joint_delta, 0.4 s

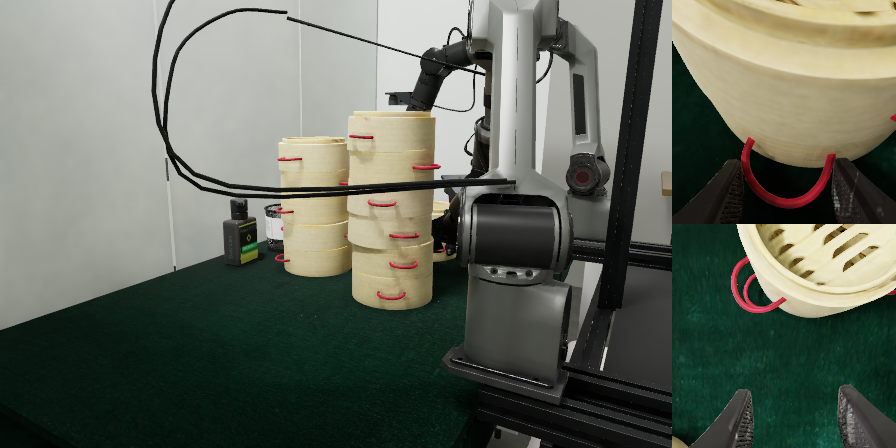R joints -5 101 -82 2 55 -9, 423 -340 193, 37 1 -93, 3 -100 1, 41. L joints -71 122 -56 -59 -26 36, 227 -108 32, 57 -46 -69, -64 -77 -2, 42. Camera -106 773 289, 53 -82 -22, -84 -54 0

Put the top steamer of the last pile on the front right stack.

R448571367505520495501 L500500500500500500458
